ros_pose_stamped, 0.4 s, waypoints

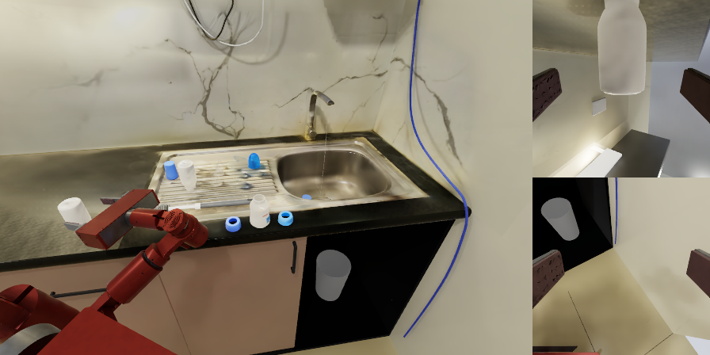R 415 -361 -113, 74 -2 -67, -1 -100 2, 94. L 372 638 92, -2 97 -24, -100 -2 -1, 93. Base. Head 23 34. Camera 101 21 529, 76 33 -56, 39 -92 -1
right_pose: {position: {x: 0.4151, y: -0.3611, z: -0.1129}, orientation: {x: 0.915, y: 0.001, z: 0.404, w: 0.012}}
right_gripper: {position: 0.0940}
left_pose: {position: {x: 0.3718, y: 0.6379, z: 0.0915}, orientation: {x: -0.564, y: 0.549, z: 0.439, w: 0.433}}
left_gripper: {position: 0.0933}
base: {forward: 0.0000, left: 0.0000, turn_left: 0.000}
head: {pan: 0.398, tilt: 0.598}

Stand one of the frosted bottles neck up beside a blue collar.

right_pose: {position: {x: 0.4151, y: -0.3608, z: -0.1131}, orientation: {x: 0.915, y: 0.001, z: 0.404, w: 0.012}}
left_pose: {position: {x: 0.3717, y: 0.6507, z: 0.0852}, orientation: {x: -0.564, y: 0.550, z: 0.438, w: 0.433}}
left_gripper: {position: 0.0786}
